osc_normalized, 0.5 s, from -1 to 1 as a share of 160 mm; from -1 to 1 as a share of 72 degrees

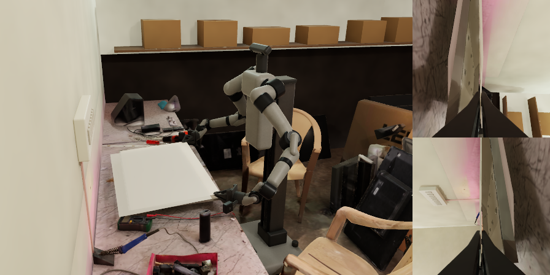R 329 -326 80, 82 57 -3, -4 1 -100, 2. L 373 357 81, 73 -69 -3, 4 1 100, 2. Camera 897 1709 880, -31 -89 -34, -94 33 0

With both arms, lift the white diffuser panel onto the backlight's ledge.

[0.070, -0.001, 0.007, 0.000, 0.002, 0.001, 1.00, 0.066, -0.005, -0.007, 0.000, 0.000, 0.000, 1.00]
